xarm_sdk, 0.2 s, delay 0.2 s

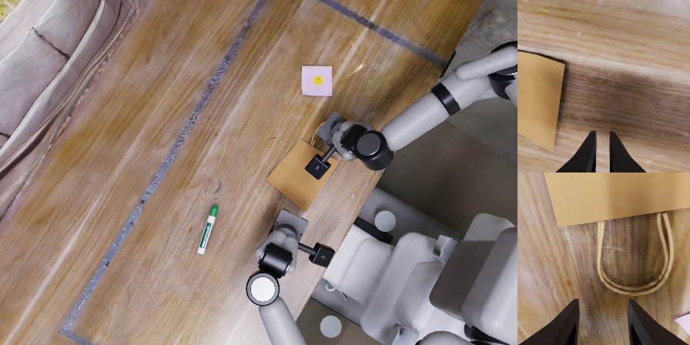R 380 -147 68, -1 -13 -99, 98 -17 1, 31. L 385 97 85, 1 -25 -97, -6 97 -25, 8. Camera 435 149 1375, 6 -10 -99, -87 -50 0
right.set_servo_cartesian([379.9, -147.3, 68.2, 179.4, 7.2, 80.0])
right.set_gripper_position(295)
left.set_servo_cartesian([385.1, 96.9, 84.9, -165.8, -0.3, -176.6])
left.set_gripper_position(79)

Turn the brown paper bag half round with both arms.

right.set_servo_cartesian([388.8, -138.3, 63.2, 179.7, 7.6, 79.5])
right.set_gripper_position(301)
left.set_servo_cartesian([394.4, 87.6, 80.7, -164.3, -0.5, -176.4])
left.set_gripper_position(88)
